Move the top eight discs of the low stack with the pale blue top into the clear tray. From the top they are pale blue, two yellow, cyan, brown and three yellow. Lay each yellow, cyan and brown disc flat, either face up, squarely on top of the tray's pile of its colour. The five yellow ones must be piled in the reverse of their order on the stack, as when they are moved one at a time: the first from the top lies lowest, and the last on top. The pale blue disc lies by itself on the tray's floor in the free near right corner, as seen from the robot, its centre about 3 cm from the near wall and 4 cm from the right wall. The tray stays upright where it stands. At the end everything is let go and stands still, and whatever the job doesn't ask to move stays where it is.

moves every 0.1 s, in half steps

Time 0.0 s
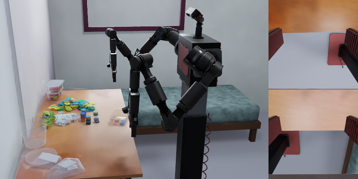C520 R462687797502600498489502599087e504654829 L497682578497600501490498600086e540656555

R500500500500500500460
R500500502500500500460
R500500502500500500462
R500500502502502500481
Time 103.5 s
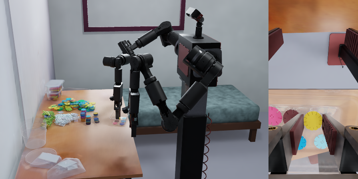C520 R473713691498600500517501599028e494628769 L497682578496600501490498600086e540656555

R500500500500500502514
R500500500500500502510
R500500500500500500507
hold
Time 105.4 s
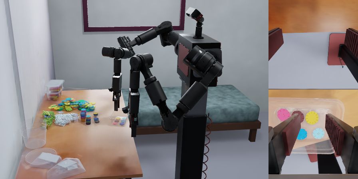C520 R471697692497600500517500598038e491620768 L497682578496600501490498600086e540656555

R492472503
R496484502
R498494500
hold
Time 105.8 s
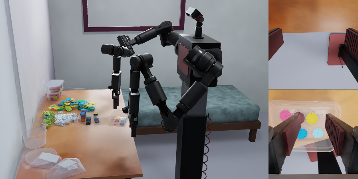C520 R470694692497600500517500598038e490619768 L497682578496600501490498600086e540656555

hold
R494504501500498500500e500498498
R471510505500494498500e498494500
R442520512500492498500e496488500
R419528522500492500500e494486503
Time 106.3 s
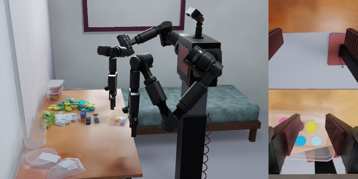C520 R465696693498600500512500599038e490618768 L497682578496600501490498600086e540656555

R402534532500490500500e491484505
R397536544500490500500e491482505
R402534553500492500500e491484507
R414530554500494500500e493486505
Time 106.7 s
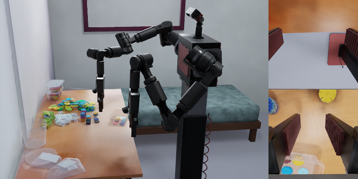C520 R445703701498600499502501600038e488615770 L497682578496600501490498600086e540656555

R433524548502496502500e496488504
R459516530502498502500e498492502
R485506513e500496500
R498500502
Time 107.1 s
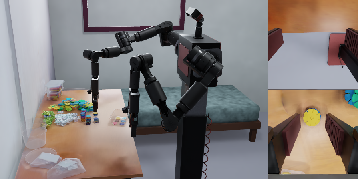C520 R435707708497600500500500600038e488613771 L497682578496600501490498600086e540656555

hold
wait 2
R498504500
R500508500
R500508500
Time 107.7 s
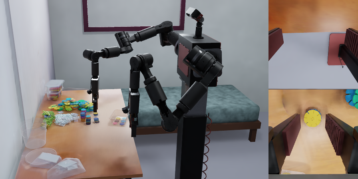C520 R435707707497600500500500600038e488613770 L497682578496600501490498600086e540656555

R500508500
R500508500
R500508500
R502506500
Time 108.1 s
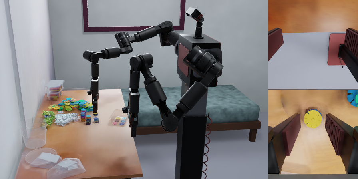C520 R435709707497600500500500600038e488613770 L497682578496600501490498600086e540656555

R502504500
R500504500
R500504500
R500506500
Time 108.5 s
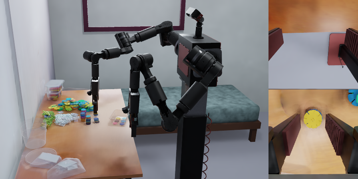C520 R435709707497600500500500600038e488614770 L497682578496600501490498600086e540656555

R500506500
R500506500
R500506500
R502506500
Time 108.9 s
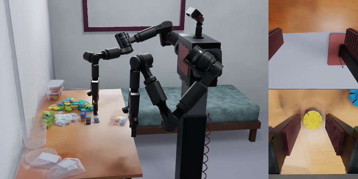C520 R435711707497600500500500600038e488614770 L497682578496600501490498600086e540656555

R500504500
R500504500
hold
hold
hold
hold
hold
R500502500
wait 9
R500500500500500500495
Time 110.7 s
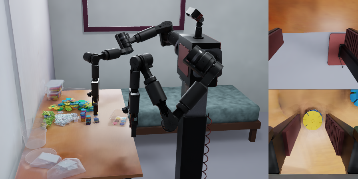C520 R435711707497600500500500600037e488614770 L497682578496600501490498600086e540656555

R500500500500500500495
R500500500500500500495
R500500500500500500495
R500500500500500500495
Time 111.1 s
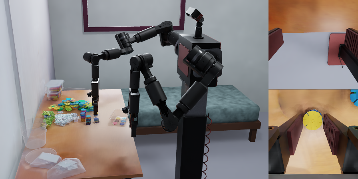C520 R435711707497600500500500600030e488614770 L497682578496600501490498600086e540656555

R500500500500500500495
R500500500500500500495
R500500500500500500495
R500500500500500500495
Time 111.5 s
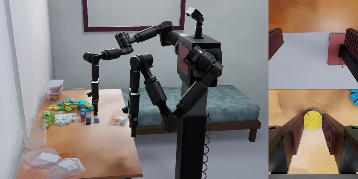C520 R435711707497600500500500600027e488614770 L497682578496600501490498600086e540656555

R500500500500500500509
hold
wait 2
R500492500
R500482500
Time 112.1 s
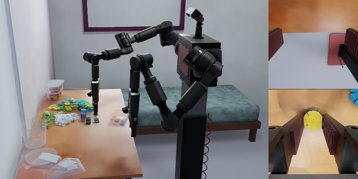C520 R435711708497600500500500600028e488614770 L497682578496600501490498600086e540656555

R502476500
R500470498
R500470498
R500480500
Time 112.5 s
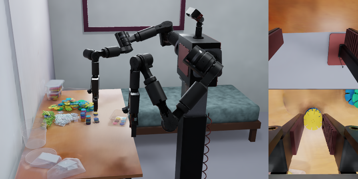C520 R435706707497600500499500600028e488612770 L497682578496600501490498600086e540656555

R504480498
R506474497
R506472497
R504480498
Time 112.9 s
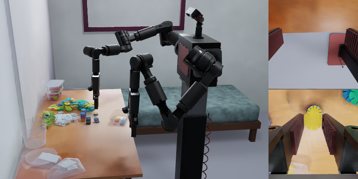C520 R437701707497600500499500600028e487611771 L497682578496600501490498600086e540656555

R502490498
hold
hold
hold
R509500495e500502500
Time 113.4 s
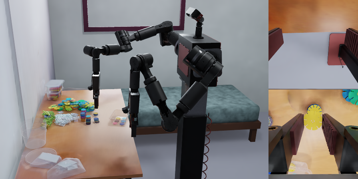C520 R437700706497600500500500600028e487611771 L497682578496600501490498600086e540656555

R532502479500504500500e504510496
R562500462500508498500e509520493
R589502453500510498500e511530489
R605502450500512500500e513534491
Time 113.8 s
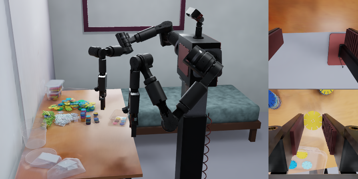C520 R451700699498600500509500600028e488615770 L497682578496600501490498600086e540656555

R609500455500512500500e515534491
R602498464500510500500e515532489
R583498472500506502500e513526493
R552500485500504500500e508516497
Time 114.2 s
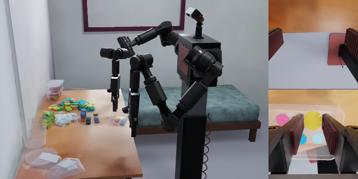C520 R470699692497600500517500599028e491621769 L497682578496600501490498600086e540656555

R521500494e502506500
R504500498
hold
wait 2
R504512498
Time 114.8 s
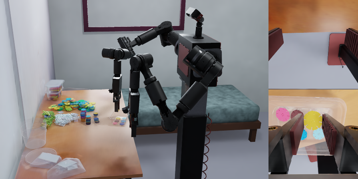C520 R472700691498600500517500599028e492622768 L497682578496600501490498600086e540656555

R506522497
R508528497
R506518497
R504518498
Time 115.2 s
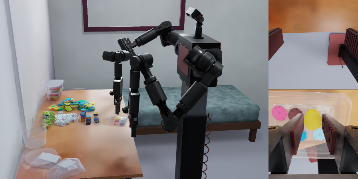C520 R473704691498600500517500599028e493624768 L497682578496600501490498600086e540656555

R502524498
R504530500
R502526500
R500522500
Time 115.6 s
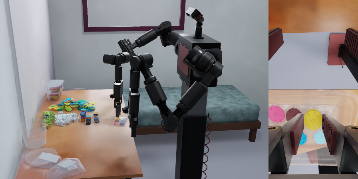C520 R474709691498600500517500598028e493626768 L497682578496600501490498600086e540656555

R500518500
R500514500
R500510500
R502508500
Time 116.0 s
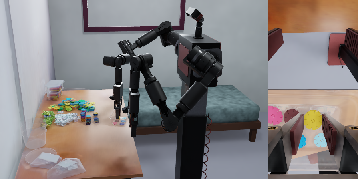C520 R474712691498600500517500598028e494627768 L497682578496600501490498600086e540656555

R500506500
R500504500
hold
hold
